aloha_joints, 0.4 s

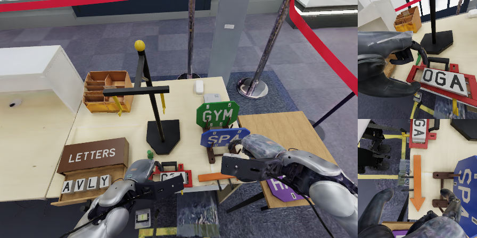R joints -27 -38 38 -103 16 27 22, 395 -198 170, 0 32 -95, 100 6 2, 76, tips 72 59 133, 64 161 132, 38 110 68, 21 117 74, -1 120 70. L joints -17 -3 -34 -74 -53 -18 19, 387 45 53, -1 -38 -93, -100 -1 1, 47, tips 54 -91 137, 45 -156 139, 17 -115 74, -1 -124 83, -22 -128 77. Camera 227 -36 638, 58 0 -82, -4 -100 -3
[-0.296, -0.060, -0.596, -1.291, -0.918, -0.315, 0.330, 0.45, 0.054, -0.091, 0.137, 0.045, -0.156, 0.139, 0.017, -0.115, 0.074, -0.001, -0.124, 0.083, -0.022, -0.128, 0.077, -0.463, -0.661, 0.665, -1.804, 0.274, 0.479, 0.376, 0.73, 0.072, 0.059, 0.133, 0.064, 0.161, 0.132, 0.038, 0.110, 0.068, 0.021, 0.117, 0.074, -0.001, 0.120, 0.070]

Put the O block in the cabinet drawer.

[-0.319, -0.061, -0.618, -1.260, -0.906, -0.290, 0.330, 0.46, 0.054, -0.092, 0.137, 0.045, -0.156, 0.139, 0.017, -0.115, 0.074, -0.001, -0.124, 0.083, -0.022, -0.128, 0.077, -0.463, -0.661, 0.665, -1.804, 0.274, 0.479, 0.376, 0.75, 0.072, 0.060, 0.133, 0.064, 0.162, 0.132, 0.038, 0.110, 0.068, 0.021, 0.117, 0.074, -0.001, 0.120, 0.070]
